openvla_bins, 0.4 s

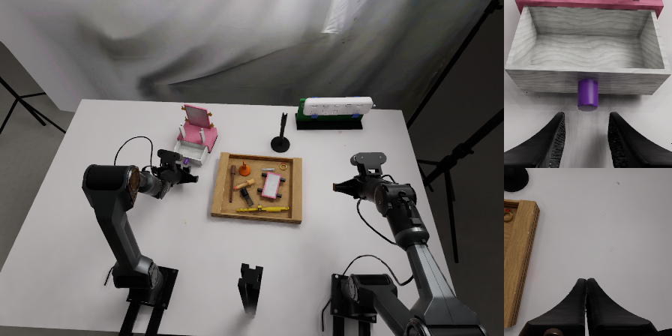R 293 41 807, -1 -9 100, 100 -1 1, 0. L -252 2 1051, 20 -28 94, 97 22 -14, 33. Camera 930, 0 -51 -86

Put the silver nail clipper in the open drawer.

128 128 128 128 128 128 0 128 130 128 127 129 128 86
